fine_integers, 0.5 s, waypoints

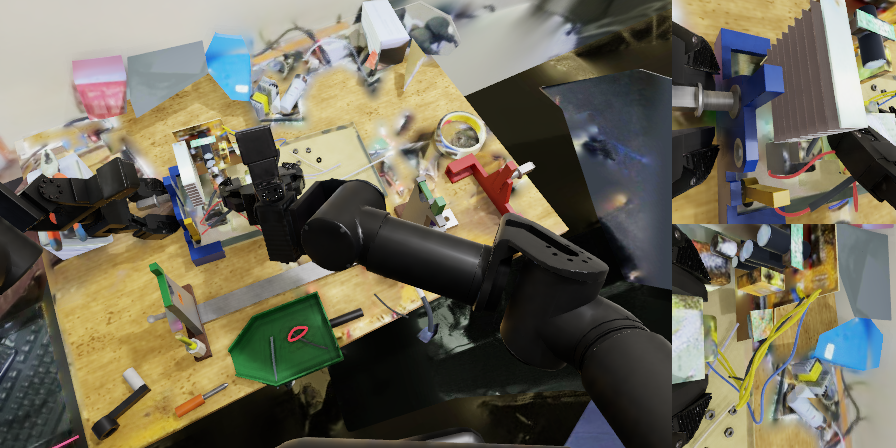R 616 72 58, 75 13 -65, 12 -99 -5, 66. L 594 237 30, 26 -54 -80, -97 -15 -22, 32. Camera 157 24 823, 40 -9 -91, -21 -98 0
61576,7190,5787,-27603,-1394,-12732,6553,59442,23722,2992,20410,-18824,8635,3188

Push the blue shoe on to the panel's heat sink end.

61539,7349,5823,-27575,-1413,-12722,2331,59438,23626,2999,20374,-18826,8630,3164
